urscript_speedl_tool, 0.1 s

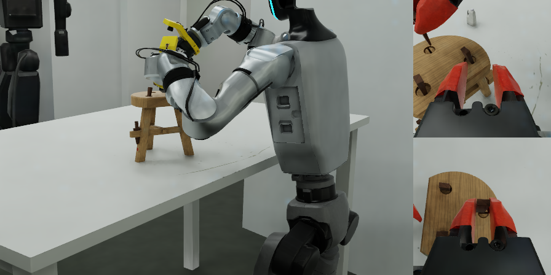R -122 147 1336, -75 61 -26, -47 -21 86, 12. L -67 170 1273, 18 34 92, 98 -1 -19, 26. Camera 352, 0 23 97, 100 -1 0

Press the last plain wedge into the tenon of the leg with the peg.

speedl(in_tool([-0.006, -0.002, 0.007, -0.01, -0.01, -0.05]), a=5) # right
rq_move(255) # right
speedl(in_tool([0.000, 0.000, 0.000, 0.00, 0.00, 0.00]), a=5) # left
rq_move(182) # left
